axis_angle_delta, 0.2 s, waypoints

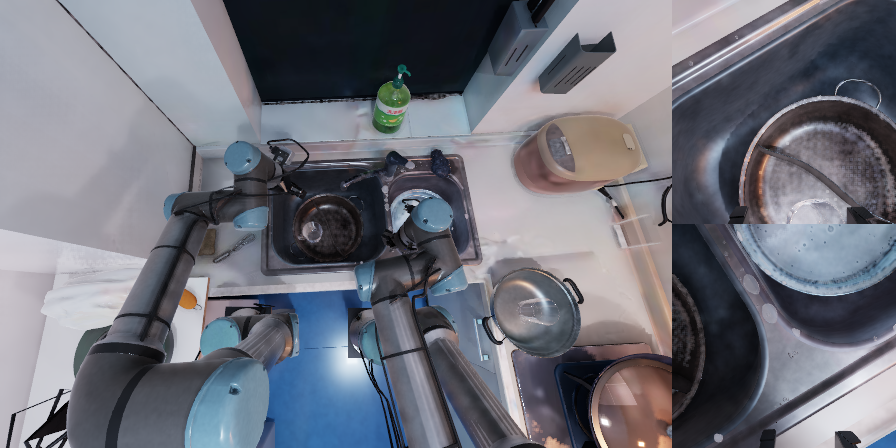R 255 -285 151, -9 2 -100, -48 -88 2, 36. L 454 47 158, 14 -24 -96, -53 -84 13, 57. Camera 112 -95 983, 27 1 -96, 1 -100 0

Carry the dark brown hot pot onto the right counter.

right position: 4.8 9.5 -3.6; rotation: 0.39 0.06 -0.92 7.5; gripper: 3.6
left position: 3.6 0.6 -6.7; rotation: -0.05 -0.92 -0.38 10.3; gripper: 4.0
